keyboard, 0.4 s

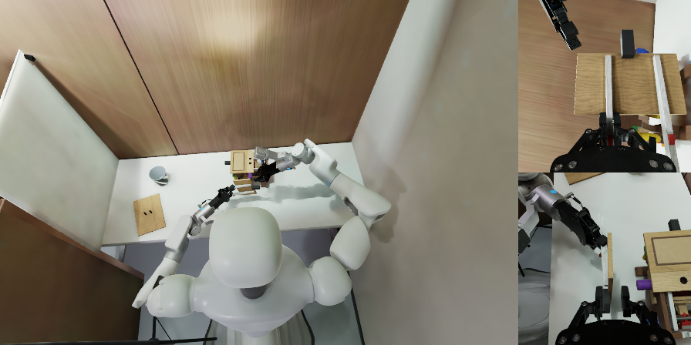R -38 1059 627, -75 66 0, 3 4 100, 22. L -154 1138 613, 72 -11 69, 19 98 -5, 7. Camera 1298, -2 85 52, 100 3 0

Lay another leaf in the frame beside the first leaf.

R> a5 f3 s1 L> s1 x7
